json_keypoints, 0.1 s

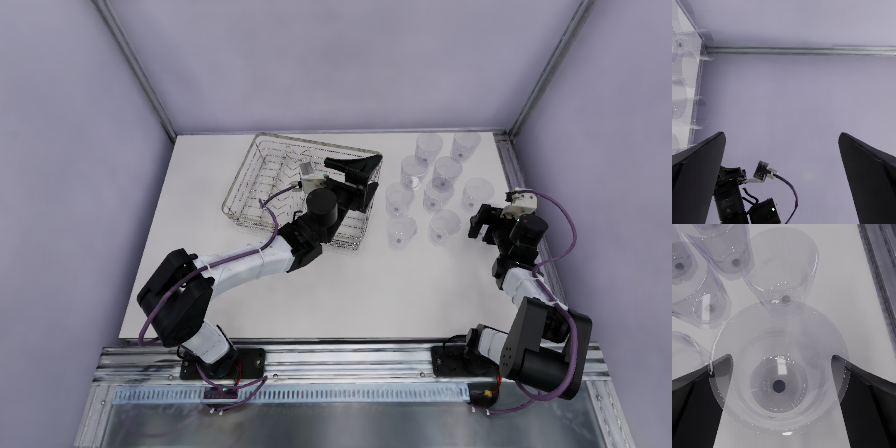R 337 -381 106, 93 -5 -36, -10 -99 -11, 81. L 351 -61 299, 89 -45 0, 0 0 100, 90. Camera -163 16 948, 51 1 -86, -1 -100 -2
{"right": {"points": [225.5, -374.3, 149.2, 342.1, -330.9, 111.2, 332.3, -430.5, 100.5]}, "left": {"points": [243.4, -7.1, 299.5, 351.0, -60.9, 353.8, 350.6, -60.5, 244.1]}}

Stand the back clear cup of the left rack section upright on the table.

{"right": {"points": [233.1, -380.9, 117.6, 350.3, -348.5, 82.6, 344.7, -429.0, 82.3]}, "left": {"points": [244.7, -6.8, 296.9, 352.3, -61.2, 350.2, 351.6, -59.9, 241.0]}}
